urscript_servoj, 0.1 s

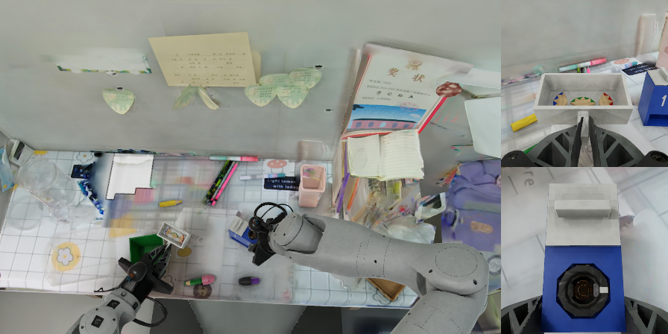R joints -13 -47 -23 -107 78 36 -10, 375 -21 58, 22 40 -89, 88 -48 0, 44. L joints 143 -42 -92 -124 -32 -4 -1, 328 198 129, 84 -41 -36, -43 -90 0, 8. Camera 66 -32 1227, 41 2 -91, 4 -100 -1
servoj([-0.2302, -0.8227, -0.4028, -1.8688, 1.3591, 0.6279, -0.1679]) # right
rq_move(119) # right
servoj([2.4914, -0.7407, -1.6100, -2.1585, -0.5627, -0.0722, -0.0095]) # left
rq_move(231) # left

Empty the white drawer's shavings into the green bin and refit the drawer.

rq_move(162) # right
servoj([2.5311, -0.7385, -1.6560, -2.1364, -0.5782, -0.1185, -0.0364]) # left
rq_move(255) # left
